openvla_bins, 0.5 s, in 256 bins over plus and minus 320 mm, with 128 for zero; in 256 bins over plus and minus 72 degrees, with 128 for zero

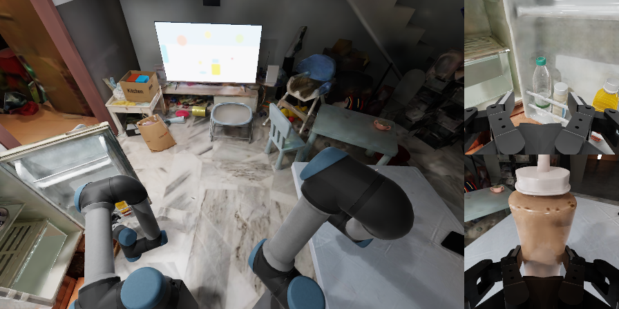R 612 149 944, 77 6 64, 45 66 -60, 50. L -750 390 1156, -83 -8 56, 48 -61 63, 68. Camera 1678, 3 -69 -72

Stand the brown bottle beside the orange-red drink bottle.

127 127 127 128 128 128 31 128 128 128 128 128 128 205
